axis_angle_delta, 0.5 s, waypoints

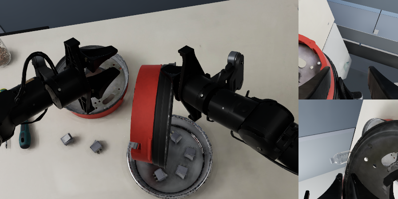R 316 -65 334, 76 51 -40, -41 -10 -91, 7. L 336 47 366, 57 -79 -24, 33 -6 94, 46. Camera 14 -12 852, 43 -1 -90, -12 -99 -4

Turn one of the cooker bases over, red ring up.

right position: -0.1 0.4 3.4; rotation: 0.78 -0.63 0.03 6.3; gripper: 0.0
left position: -0.1 -0.3 -0.2; rotation: -0.40 0.72 -0.57 0.8; gripper: 4.6
